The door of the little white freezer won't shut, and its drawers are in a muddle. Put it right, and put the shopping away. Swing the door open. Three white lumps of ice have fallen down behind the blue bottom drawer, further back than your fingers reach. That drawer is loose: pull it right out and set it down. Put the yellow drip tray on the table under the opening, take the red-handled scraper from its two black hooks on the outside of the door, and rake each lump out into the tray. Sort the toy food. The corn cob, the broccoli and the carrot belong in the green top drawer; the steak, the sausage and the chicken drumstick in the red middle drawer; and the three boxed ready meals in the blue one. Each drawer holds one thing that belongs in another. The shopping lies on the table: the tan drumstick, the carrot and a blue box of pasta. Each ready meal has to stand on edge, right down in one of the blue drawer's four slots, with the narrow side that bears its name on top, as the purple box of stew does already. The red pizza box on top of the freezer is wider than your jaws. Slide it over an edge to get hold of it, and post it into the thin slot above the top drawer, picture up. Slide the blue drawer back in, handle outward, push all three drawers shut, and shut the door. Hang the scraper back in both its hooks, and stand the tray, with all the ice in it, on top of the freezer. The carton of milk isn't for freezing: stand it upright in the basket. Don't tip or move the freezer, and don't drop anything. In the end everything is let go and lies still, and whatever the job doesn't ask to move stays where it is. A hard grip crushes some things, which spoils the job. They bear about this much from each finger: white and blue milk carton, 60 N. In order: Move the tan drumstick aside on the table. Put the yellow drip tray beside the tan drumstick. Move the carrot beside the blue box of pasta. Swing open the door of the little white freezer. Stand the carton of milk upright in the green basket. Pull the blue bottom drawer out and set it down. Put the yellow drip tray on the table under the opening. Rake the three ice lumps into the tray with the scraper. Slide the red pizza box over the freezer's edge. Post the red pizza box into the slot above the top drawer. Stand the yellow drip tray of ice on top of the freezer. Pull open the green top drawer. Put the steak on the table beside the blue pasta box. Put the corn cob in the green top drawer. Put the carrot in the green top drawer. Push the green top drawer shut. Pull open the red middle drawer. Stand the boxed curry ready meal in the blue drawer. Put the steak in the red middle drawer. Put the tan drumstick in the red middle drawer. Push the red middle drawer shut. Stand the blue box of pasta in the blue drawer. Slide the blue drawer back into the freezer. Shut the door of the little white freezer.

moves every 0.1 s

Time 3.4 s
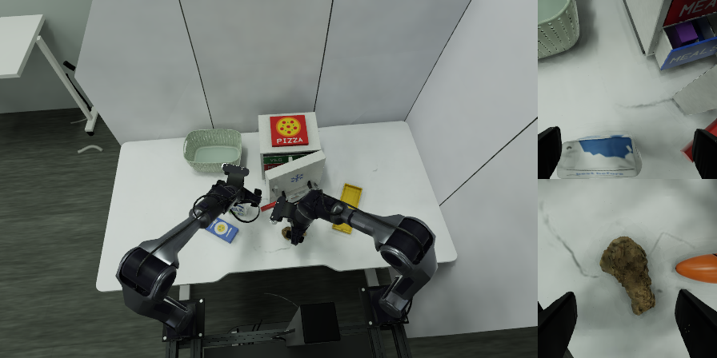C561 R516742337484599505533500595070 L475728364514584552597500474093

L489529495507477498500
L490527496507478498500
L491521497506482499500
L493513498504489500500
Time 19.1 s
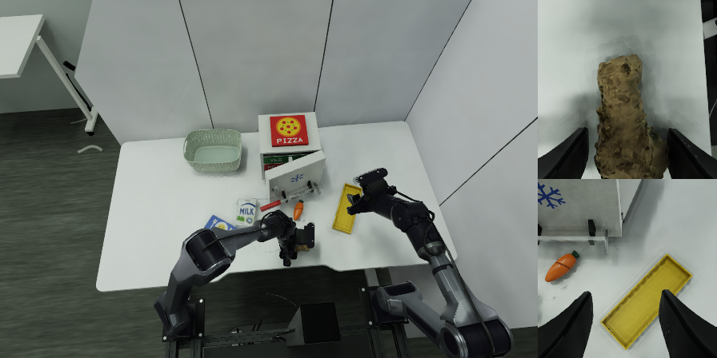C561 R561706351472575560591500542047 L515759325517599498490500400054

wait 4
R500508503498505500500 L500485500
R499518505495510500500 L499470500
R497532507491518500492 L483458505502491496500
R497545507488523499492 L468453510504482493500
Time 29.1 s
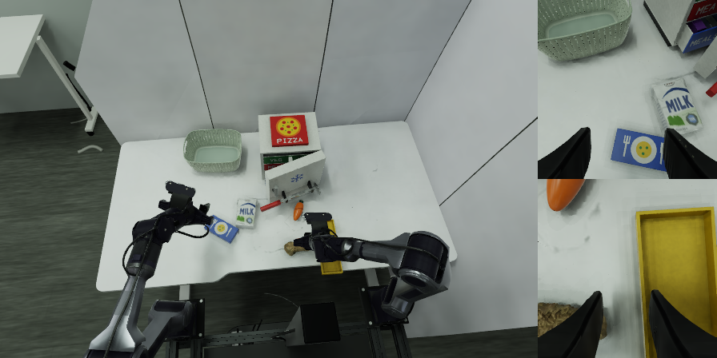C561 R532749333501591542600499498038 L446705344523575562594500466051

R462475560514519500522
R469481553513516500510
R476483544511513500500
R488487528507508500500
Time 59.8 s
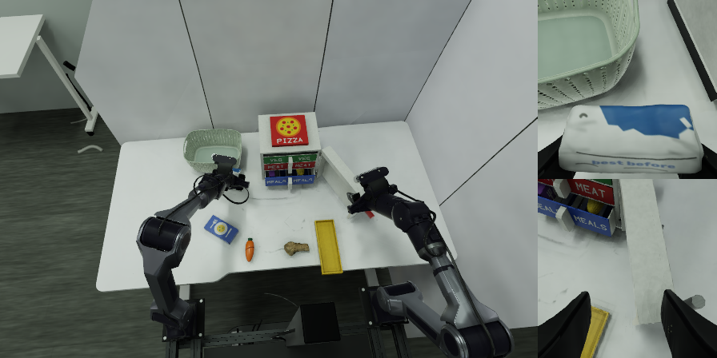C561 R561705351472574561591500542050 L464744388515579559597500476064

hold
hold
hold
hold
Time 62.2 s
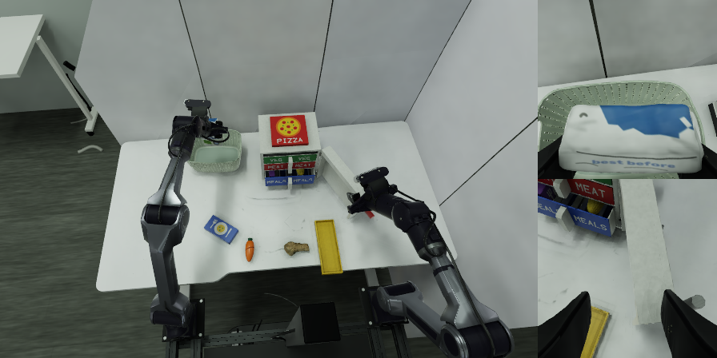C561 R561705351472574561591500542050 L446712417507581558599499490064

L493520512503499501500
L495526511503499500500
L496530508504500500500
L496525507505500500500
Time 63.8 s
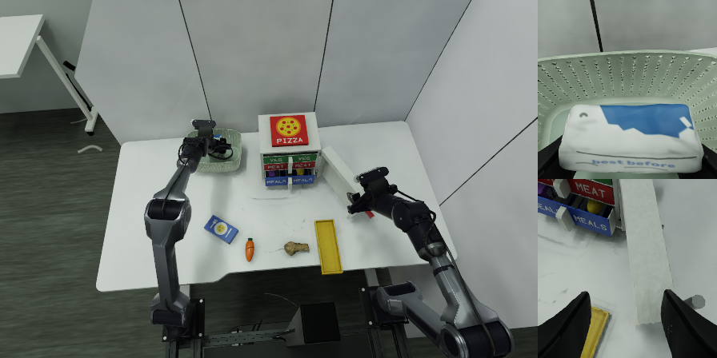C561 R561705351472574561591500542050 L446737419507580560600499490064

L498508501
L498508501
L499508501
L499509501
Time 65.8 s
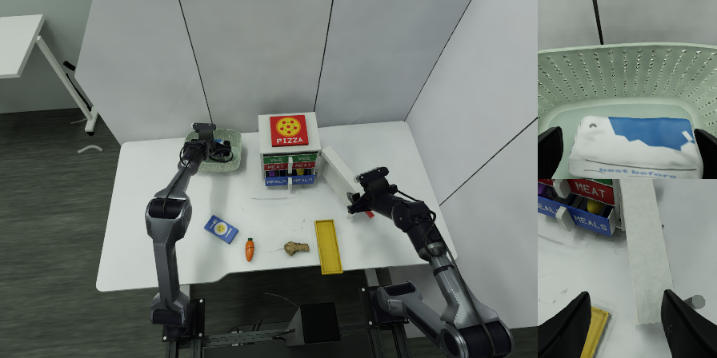C561 R561705351472574561591500542050 L445741420506578562600499490091

L500503498
L500503498
L500502498
L500502499
L500502499
hold
R494497500504501505500 L500487494
R489494500509502509500 L499472488
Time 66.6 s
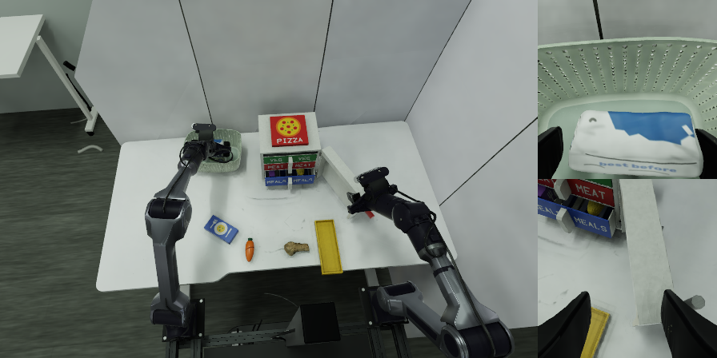C561 R560704351471572563591501541050 L445740419506579560600500490091

R480490501515503516496 L498456479
R473487501519504521500 L498444474
R462491506519505525493 L498453457501503500494
R455496510516507527494 L499466441501505500494
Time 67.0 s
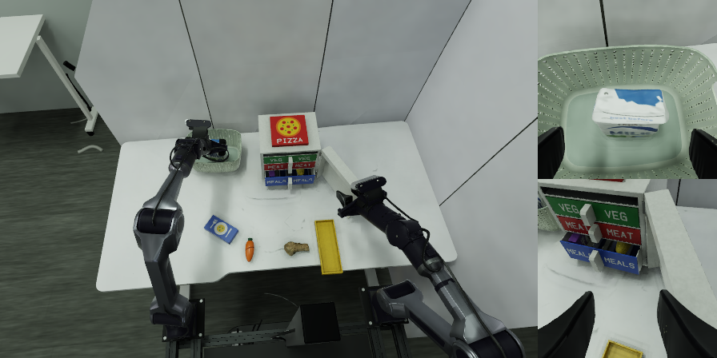C561 R549701351458550576590514540043 L444724407507579560599500488087

R454513518508508520494 L499476430502507500488
R471516516502508511500 L501485455503505499488
R472531519496510503500 L501482456504505498491
R471545523493511496500 L500479449505505498488
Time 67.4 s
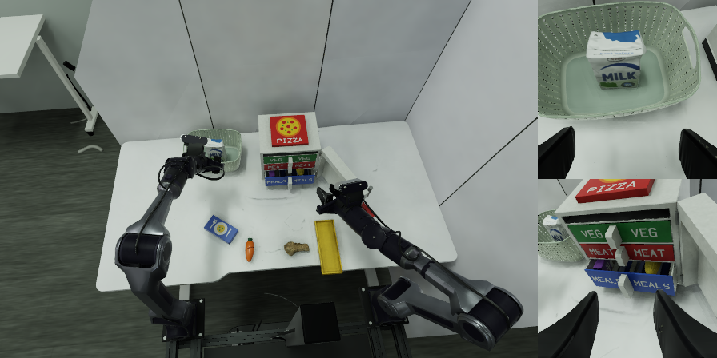C561 R536707356458543580590526533039 L445719388512580559598500481071

R468554527492512491500 L499477435505507499489
R469558530493513487500 L500475432505507499488
R470556530496513486500 L500475431505507498489
R471554529499514486500 L500477432504507498490
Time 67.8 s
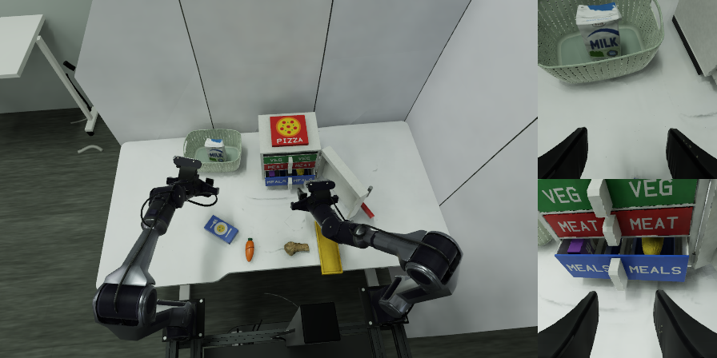C561 R525725364473554580596518521039 L445712367516577562597500474056

R472553527501515486500 L500480431502507498495
R478543522502514488495 L500485443501506499500
R484534517502512490495 L500488454501505499500
R494519509502507493500 L501494474
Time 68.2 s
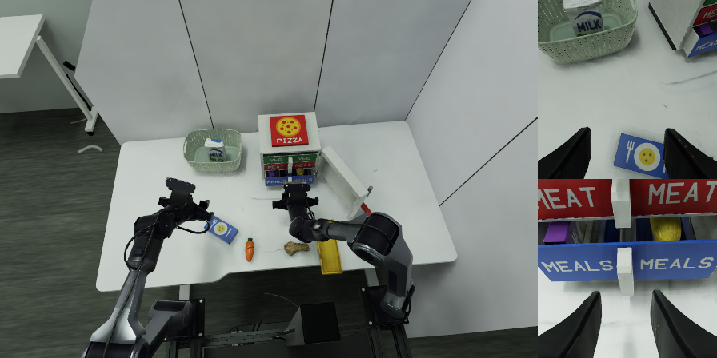C561 R515741373493555583600504506034 L445705346522575563594500467051

R500509504501504496500 L501497488
R502504500 L501499496
R502502500
R502503500
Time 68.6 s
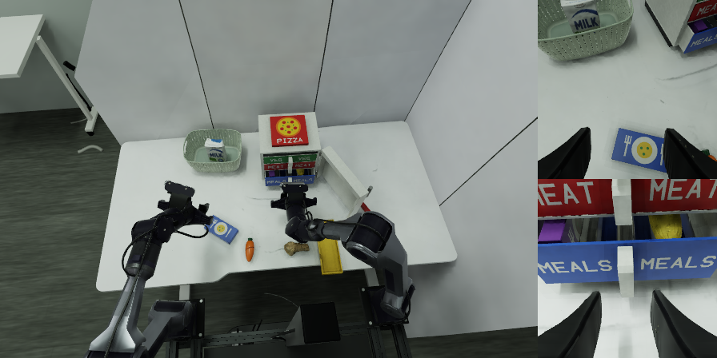C561 R515742373495554584600502504034 L445705344522575563594500466051

R502503500
R501502499
hold
hold
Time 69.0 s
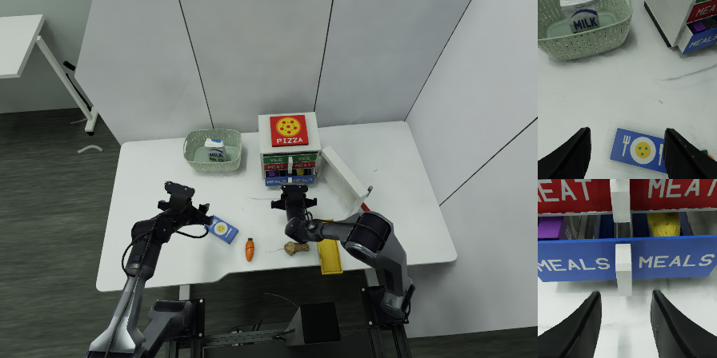C561 R516742373496554584600501504034 L446705344523574563594499466051

hold
hold
R499507510
R499513520
R499516526
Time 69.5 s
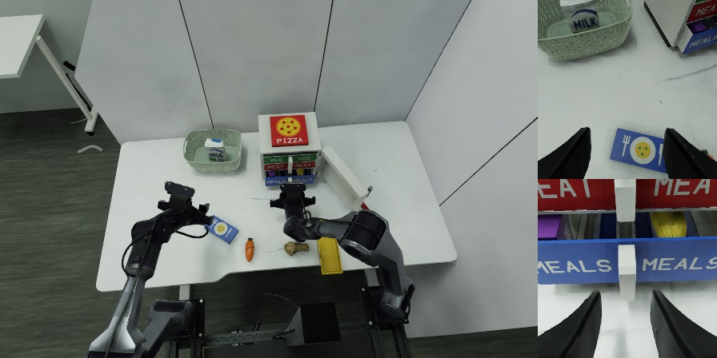C561 R515745376497554584600500504034 L446705344523574563594499466051

R499517528
R499511519
R499506510
R499502504
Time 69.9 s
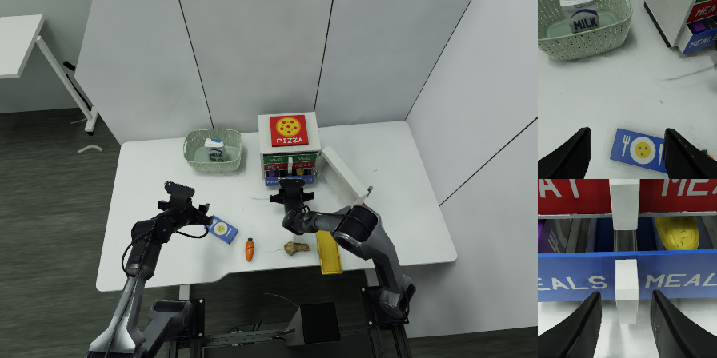C561 R515748381497554584600499504034 L446705344523574563594499466051

R499500502
hold
hold
R500500501500499501466
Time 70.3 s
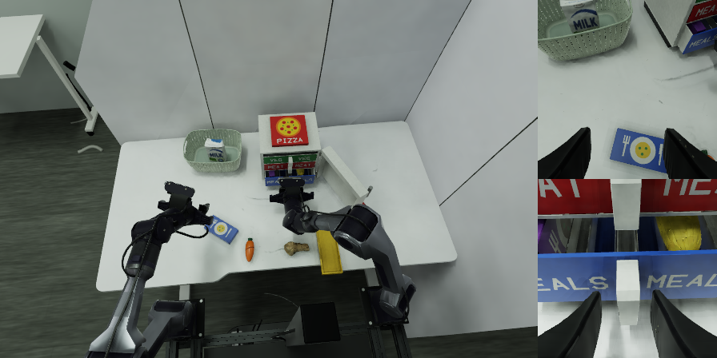C561 R515748382497554584600500504027 L446705344523574563594499466051

R500500501500499500466
R500500500500499500481
R498500499500499500489
R499500499500499500489
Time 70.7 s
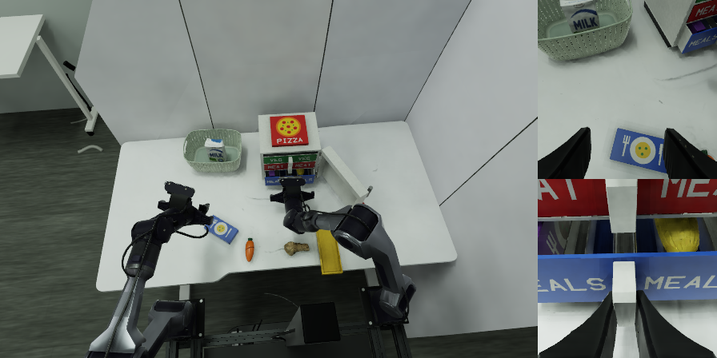C561 R515748382496554584600500504012 L446705344523574563594499466051

R499500499500499500489
hold
hold
hold
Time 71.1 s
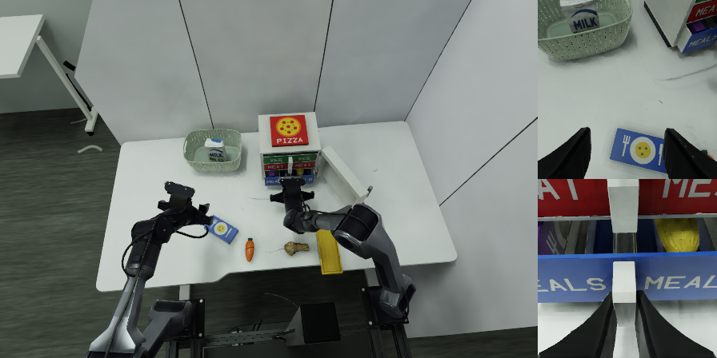C561 R515748382496554584600500505012 L446705344523574563594499466051

hold
R500500484 L489499497498494500500
R500501469 L478497494497488500500
R500501471 L479497495498488500500
R500501467 L474495494498486501500
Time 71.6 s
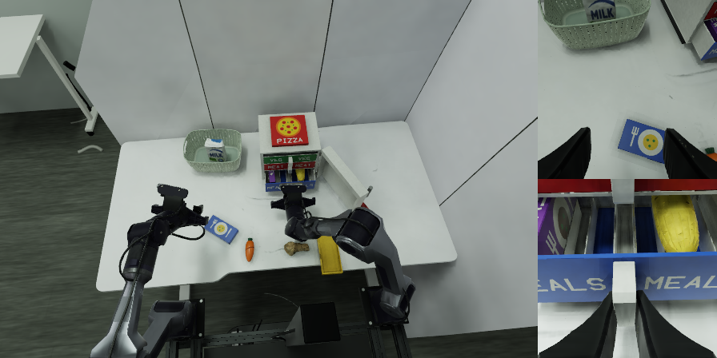C561 R515749375495554584600500505012 L440705342517576563597499476051

R500501462 L469494493497484501500
R500500463 L469494493497484500500
R501499461499500500490 L467492493498483500500
R503497459 L464491492498481501500
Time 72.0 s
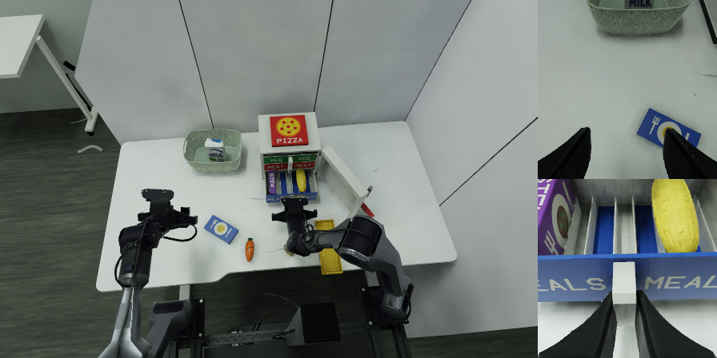C561 R516749363495555584600500506012 L431704339506579561600498493051

R503497465 L469491493498484501500
R505491466500498500490 L466491492498483501500
R507484466501496500490 L462491491497481501500
R507481476503498501490 L470492493498484500500
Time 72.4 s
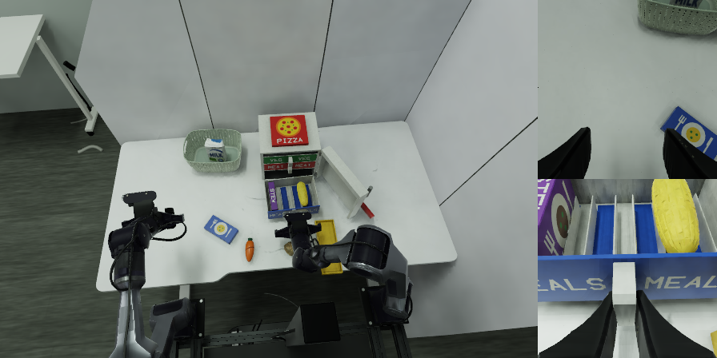C561 R517749350491559580599499512012 L420702335494581558599498513051

R504467486505498502490 L473492494499486501500
R502456491505496502490 L474492495499487501500
R503452492506495501490 L475492495499487501500
R493455491505493500490 L483494498499491501500
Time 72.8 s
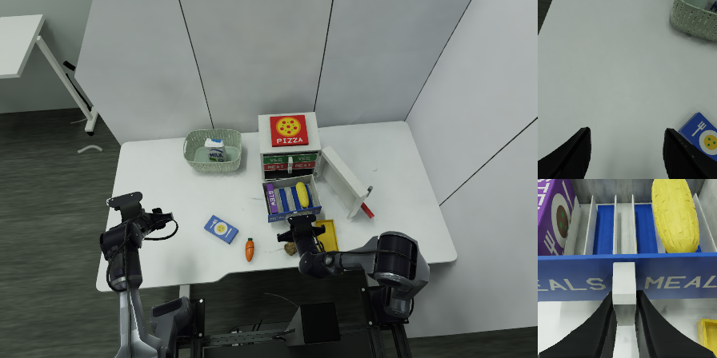C561 R517739345484557580598501518012 L412701332486582555596499526051

R485458490504492499490 L490496500499495501500
R478459489504491499490 L495497501
R481466494504494500490 L496497502
R480464494504494502490 L497497502
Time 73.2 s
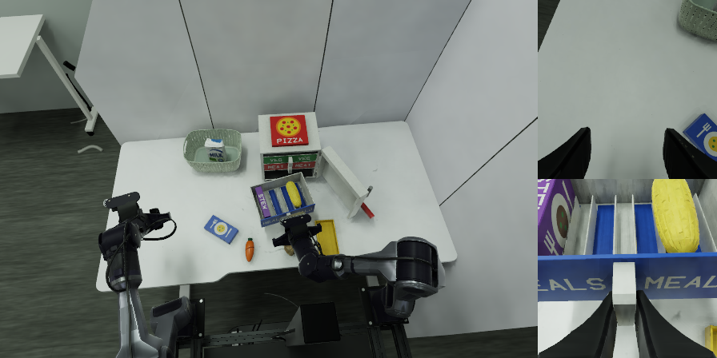C561 R511730340476557579596499530012 L411700332484582554596499529051

R478462493505493503490 L497497502
R474457490505491503490 L497497502
R479464493505493502490 L498499501
R476465494504492503490
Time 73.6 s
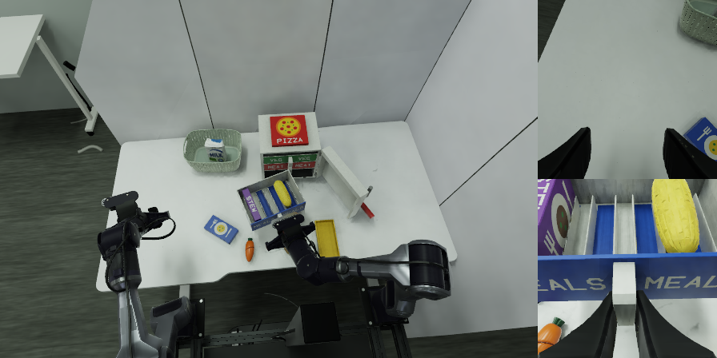C561 R504722337467555577592500540012 L411699332483582555596500529051

R472465495505490503490
R467463494505488504490
R462474500503486502490
R458486506501486501490
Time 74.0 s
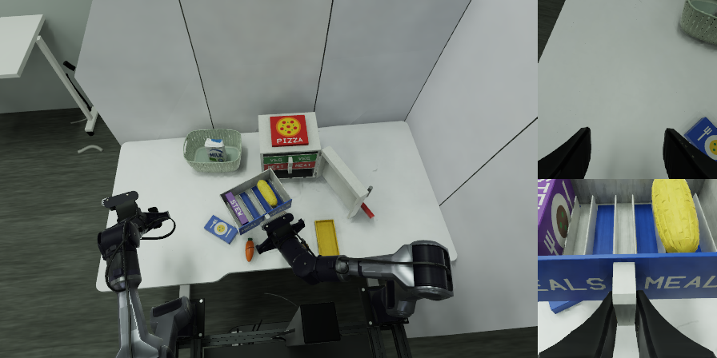C561 R494716334455554572585501552012 L411699332483582555596500530051

R458496511499486499490
R458502515501486499490
R458503517502485500490
R457502518503485502490
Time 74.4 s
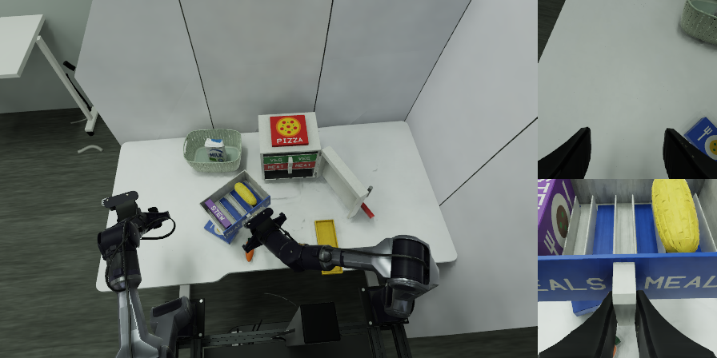C561 R481721337446557561575499567012 L411699332483582555596500530051

R456500518503484503490
R456499518503485504490
R456498518503485504490
R457498519502486503490
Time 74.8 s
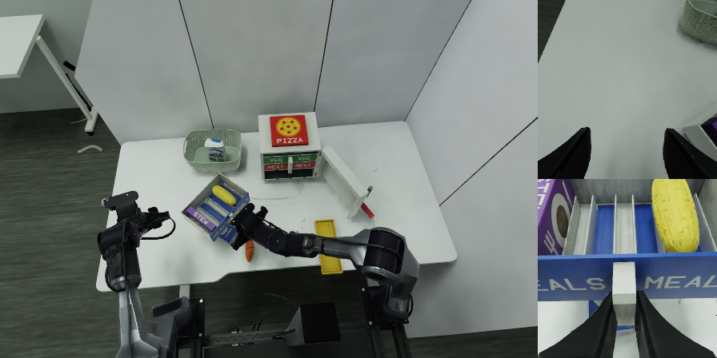C561 R469726340436558551562499578012 L411699332483582555596500530051

R457499519502486501490
R459498520502487501490
R459498520502486501490
R458497520502486503490
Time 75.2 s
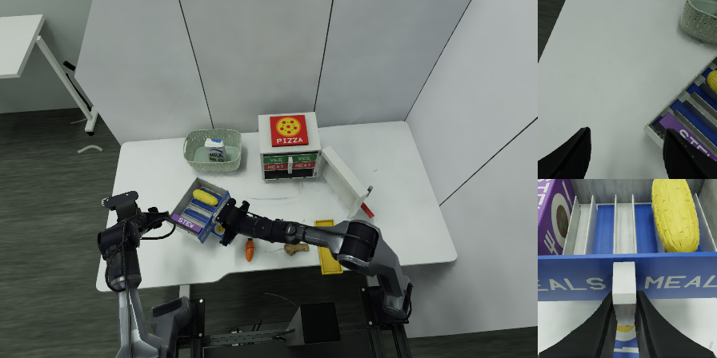C561 R454733343429560536545500590012 L411699332483582555596500530051

R457496520502486504490
R460493519502487505490
R463490518503488506490
R465487517503489507490
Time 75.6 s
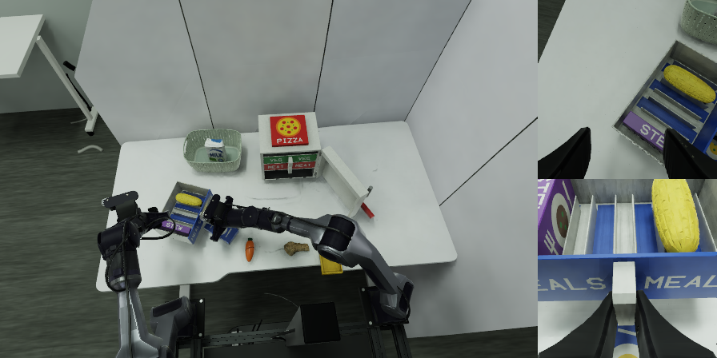C561 R442739347423560523528500596012 L411699332483582555596500530051

R465485517503490508490
R463489518503489507490
R462495519503488506490
R467497517502490505490
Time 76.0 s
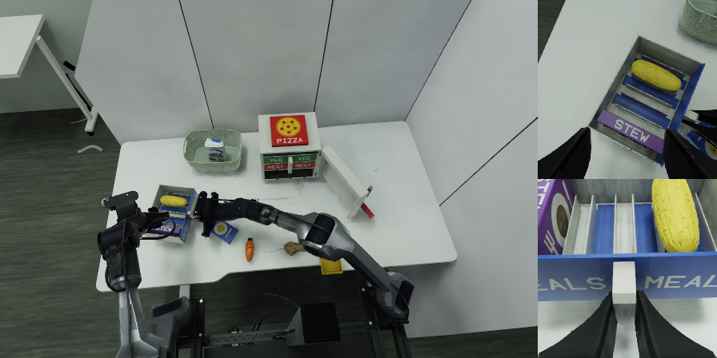C561 R431743349419557512515499599012 L411699332483582555596500530051

R478501513501494505490
R486500511501498505490
R490497511502501506490
R491488511502502507490
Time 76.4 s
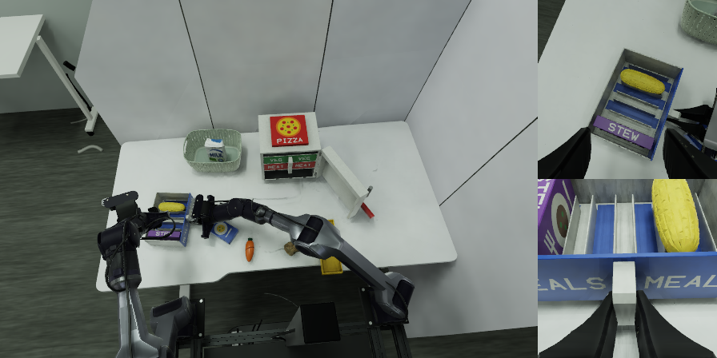C561 R427753350420559505506500600012 L411699332483582555596500530051

R492483511502503507490
R492484511501503507490
R493486511501504506490
R494488511501504506490
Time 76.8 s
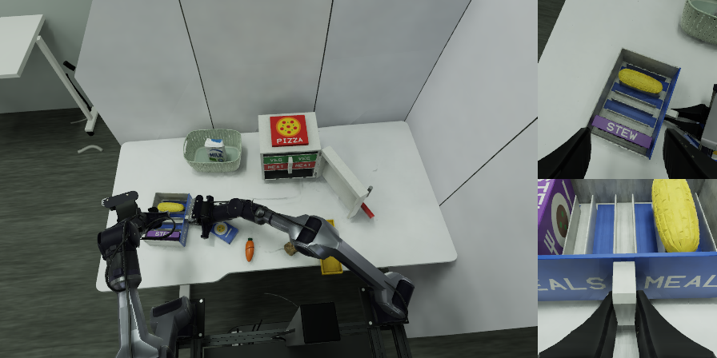C561 R426754350418558505506500600012 L411699332483582555596500530051

R495490511501504505490
R495493510501504505490
R496495510501504505490
R496494510501503504490
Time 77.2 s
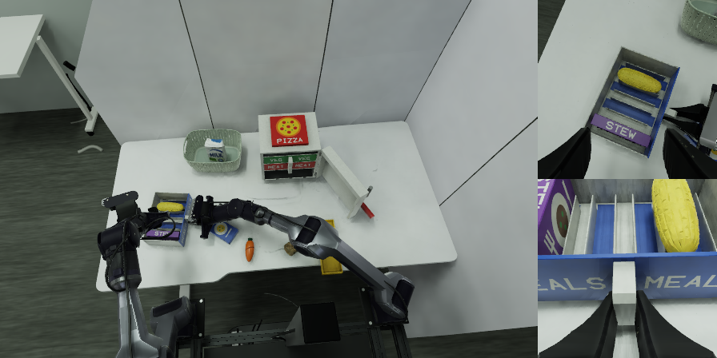C561 R426754351417556505506500600012 L411699332483582555596500530051

R497494509501503503490
R498494509501503503490
R498494509501503503490
R499494509501503503490
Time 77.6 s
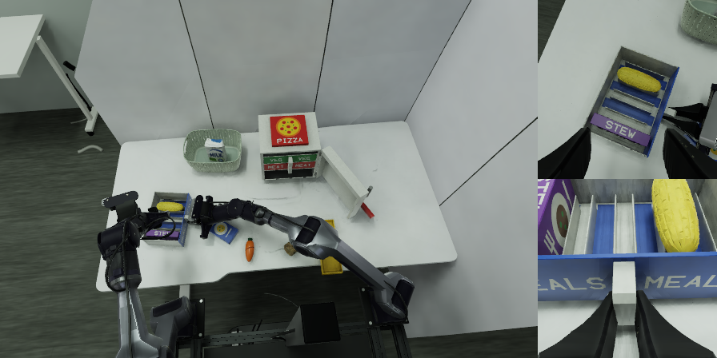C561 R425754351417556505507500600012 L411699332483582555596500530051

R499493509501503503521
R499494508501503502521
R499494507500503502515
R500497502
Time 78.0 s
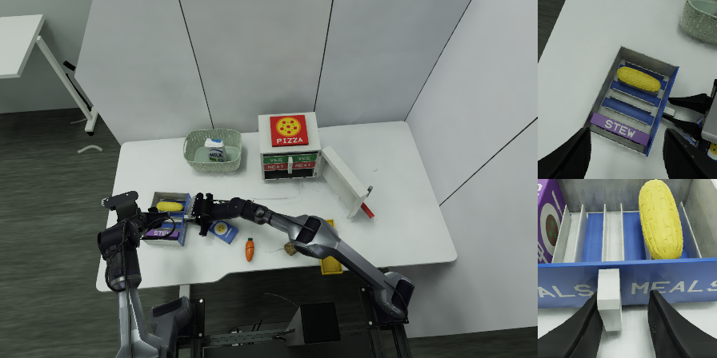C561 R425753353416553509510499600031 L411699332483582555596500530051

R500500499
hold
R500501498
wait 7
R514495496
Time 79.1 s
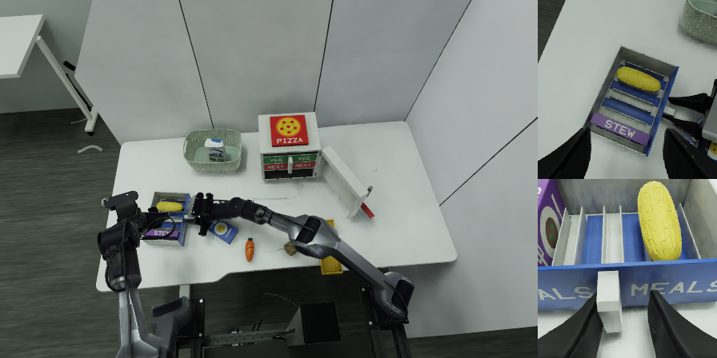C561 R425753353416554508510500600031 L411699332483582555596500530051

R528489494500499498500
R541473505500501499500
R547459519500505500500
R551451529499508500500 L515505502501506500500
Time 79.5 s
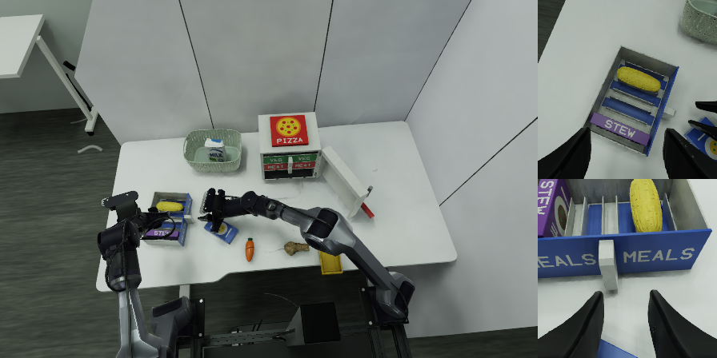C561 R438745355417556510512500599031 L411700332484582555596500529051

R553449532498509500500 L530511503501513499500
R556453528497510499506 L550518505501521499494
R558457525497510498506 L563522507502526499494
R562461520496510498505 L572522508503530498493
